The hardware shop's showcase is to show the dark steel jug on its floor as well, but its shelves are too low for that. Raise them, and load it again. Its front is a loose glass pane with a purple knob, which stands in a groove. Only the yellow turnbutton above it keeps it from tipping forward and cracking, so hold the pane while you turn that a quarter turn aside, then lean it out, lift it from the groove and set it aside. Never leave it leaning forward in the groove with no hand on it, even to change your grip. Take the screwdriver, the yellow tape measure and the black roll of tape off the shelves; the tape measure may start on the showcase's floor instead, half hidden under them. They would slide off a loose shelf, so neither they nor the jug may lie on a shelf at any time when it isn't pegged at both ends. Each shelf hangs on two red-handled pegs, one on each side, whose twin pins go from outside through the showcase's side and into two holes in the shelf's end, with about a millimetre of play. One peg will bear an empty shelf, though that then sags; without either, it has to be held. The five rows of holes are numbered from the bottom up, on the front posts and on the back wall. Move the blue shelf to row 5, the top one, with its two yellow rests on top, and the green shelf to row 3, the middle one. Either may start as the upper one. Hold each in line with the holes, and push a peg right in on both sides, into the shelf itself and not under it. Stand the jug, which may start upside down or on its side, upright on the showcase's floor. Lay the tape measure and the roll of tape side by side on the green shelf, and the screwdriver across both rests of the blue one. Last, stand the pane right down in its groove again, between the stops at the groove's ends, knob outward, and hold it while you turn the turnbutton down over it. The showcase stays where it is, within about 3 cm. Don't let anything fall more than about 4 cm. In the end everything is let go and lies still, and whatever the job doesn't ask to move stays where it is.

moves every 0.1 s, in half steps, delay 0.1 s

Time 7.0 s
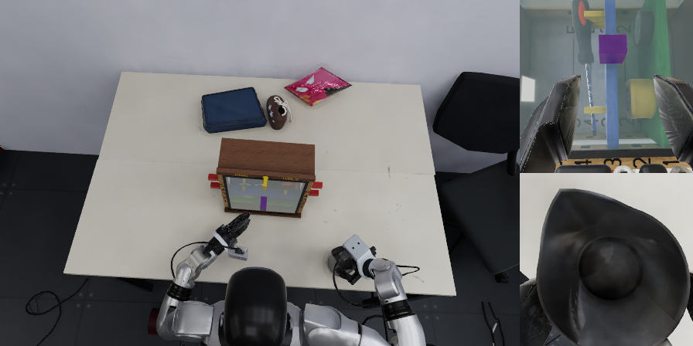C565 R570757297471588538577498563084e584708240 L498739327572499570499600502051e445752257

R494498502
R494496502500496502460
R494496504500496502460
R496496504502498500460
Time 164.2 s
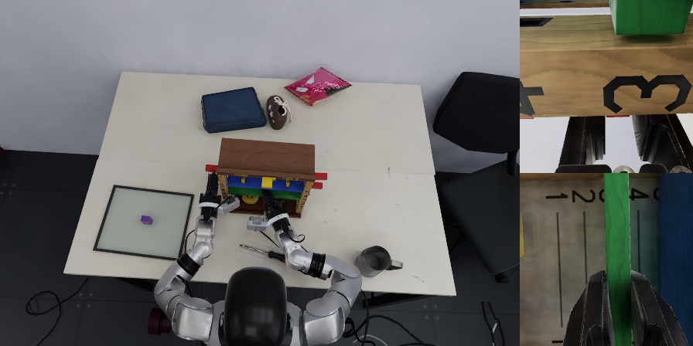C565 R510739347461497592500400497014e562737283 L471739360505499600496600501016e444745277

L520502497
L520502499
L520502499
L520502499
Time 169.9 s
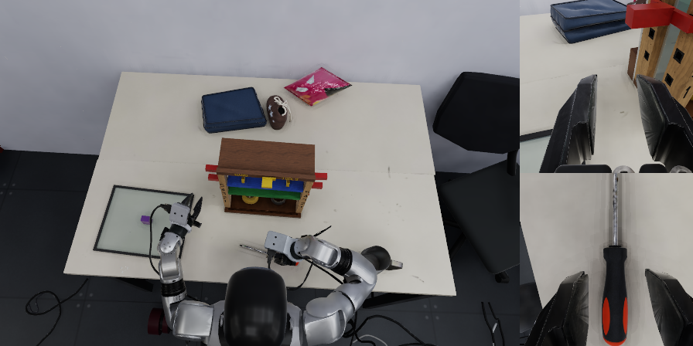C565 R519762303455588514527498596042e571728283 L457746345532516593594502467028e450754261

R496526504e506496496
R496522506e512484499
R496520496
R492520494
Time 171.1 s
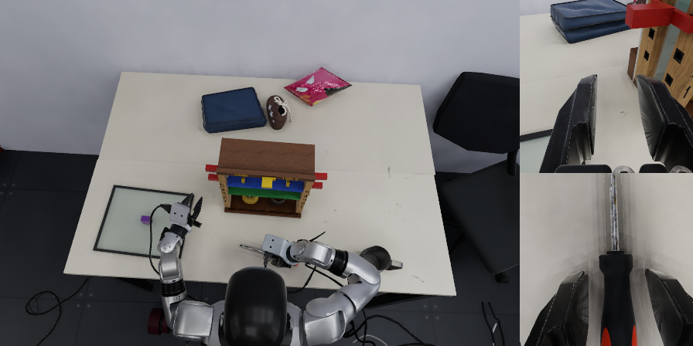C565 R519771304456588516530497595042e572728282 L457746345532516593594502467028e450754261

R500500500500498500467
R500500500500498500479
R500500500500500500488
R500500500502500500488
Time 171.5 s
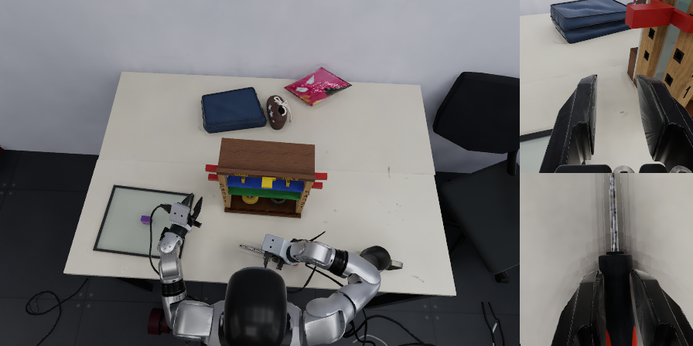C565 R519771304456588516530497595022e572728282 L457746345532516593594502467028e450754261

R500500500502500500488
hold
hold
hold
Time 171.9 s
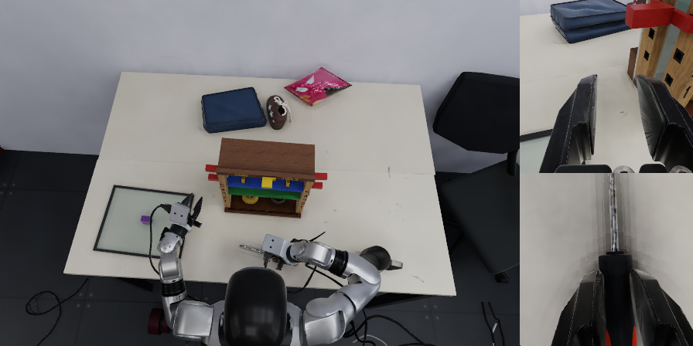C565 R519771304456588517530497595022e572728282 L457746345532516593594502467028e450754261

hold
R500476500
R500454500
R498432506512498497490
R495424514524496495490
R495430520534494492490e494460530
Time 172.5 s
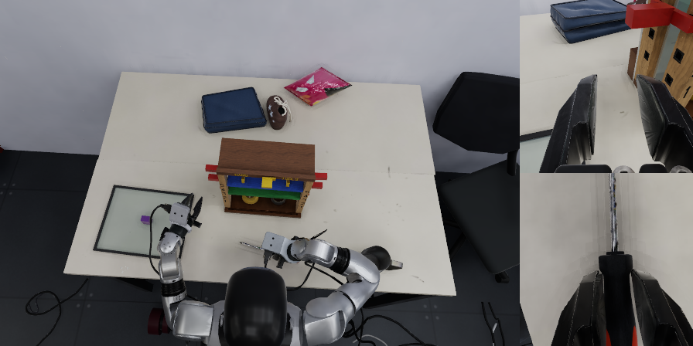C565 R519764305457588521530492595022e571726284 L457746345532516593594502467028e450754261

R497440524538492490490e503446526
R499452522538494490490
R489458515536492492490
R495454522538494492490
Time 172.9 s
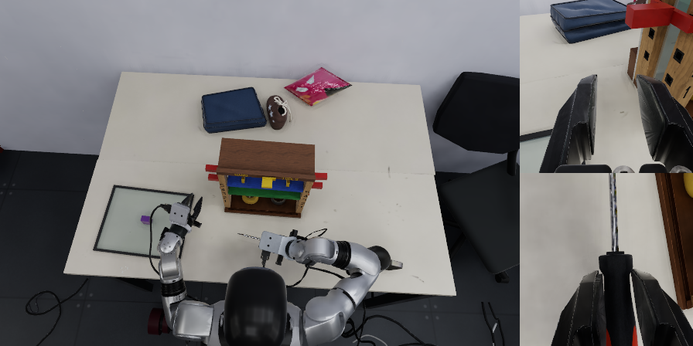C565 R518752311461582543523464590022e570717289 L457746345532516593594502467028e450754261

R497452524540494490490e501442514
R497452526540496490490e501438510
R497454524540496490490
R493460520536494492490
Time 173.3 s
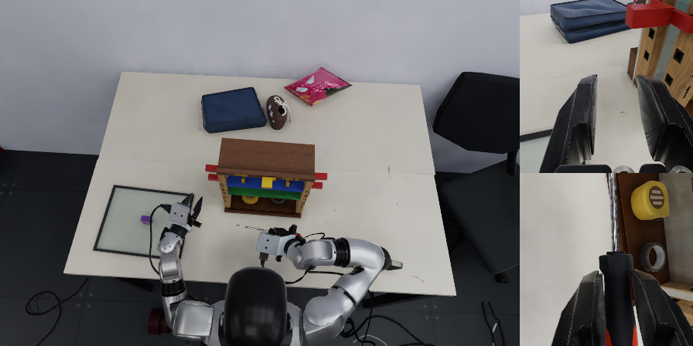C565 R517744315464572560518442580022e570710291 L457746345532516593594502467028e450754261

R497456526538496492490
R498452530540496490490e492456504
R498450530542496490490e492452502
R498450530544496490490
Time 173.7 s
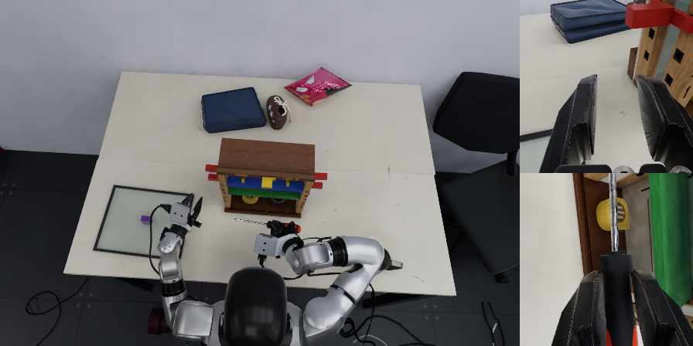C565 R517736319465558573511425565022e568704293 L457746345532516593594502467028e450754261

R498452530542496492490
R498448534544496492490
R498444534546496492490
R496442534548496492490e492470500
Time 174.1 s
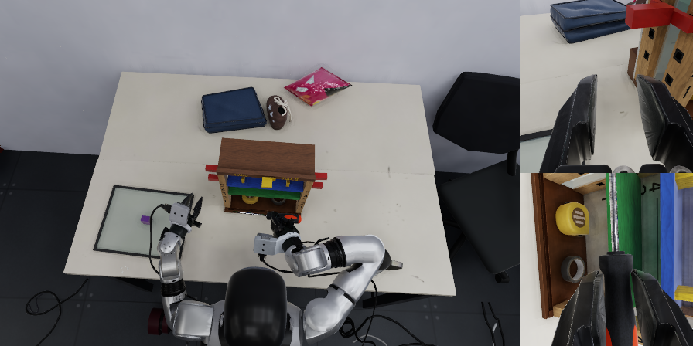C565 R516728324464542584504411546022e567699293 L457746345532516593594502467028e450754261

R496440534548496490490e494466496
R496442534546496492490
R496448532544496492490
R496442532546494492490
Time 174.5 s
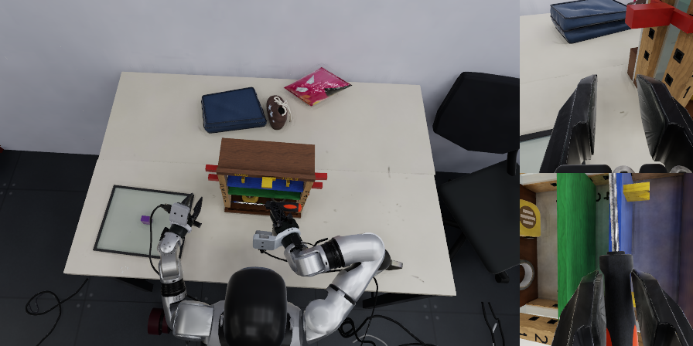C565 R515720329463521590497402522022e565695293 L457746345532516593594502467028e450754261

R496438532548494492490e498470492
R497454524534496494490e498472492
R499478514516500497490
R503494510506504500490
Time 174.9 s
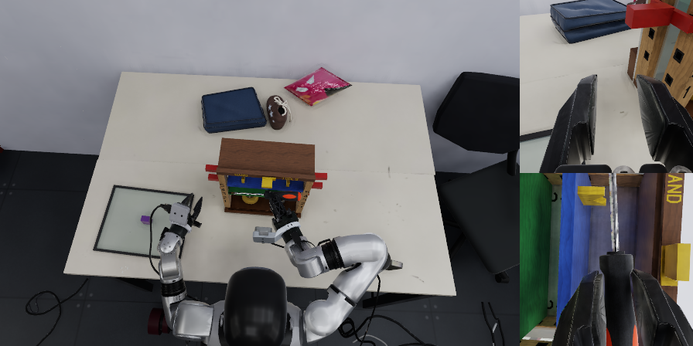C565 R514712332459503591492400500022e565692292 L457746345532516593594502467028e450754261

R502490508
R502492506
R502488508
R502490506
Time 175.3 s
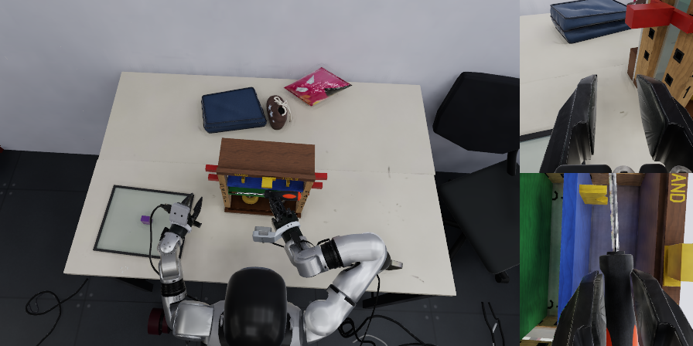C565 R514712333460503592492400499022e565692293 L457746345532516593594502467028e450754261

R500494504
R500496502
R498496500
R498496500
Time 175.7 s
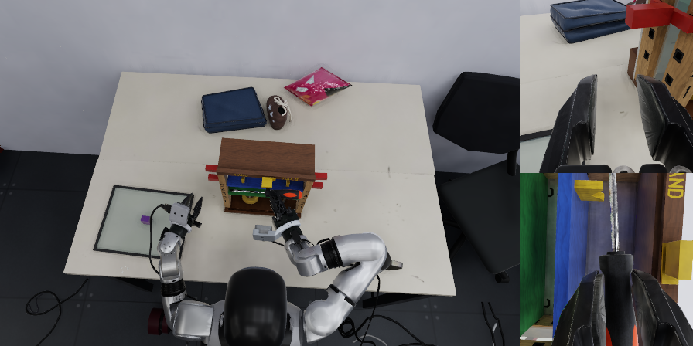C565 R515711333461502592492400498022e565692293 L457746345532516593594502467028e450754261

hold
hold
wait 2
R501502514
R501502528498498500490
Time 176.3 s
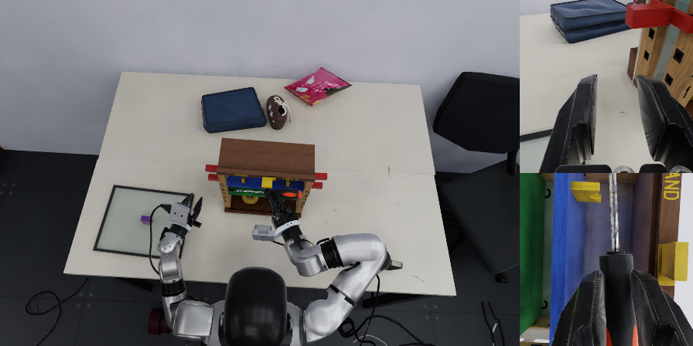C565 R514711334461501592492400498022e565692293 L457746345532516593594502467028e450754261

R502502538
R502502538
R498504538
R500502538
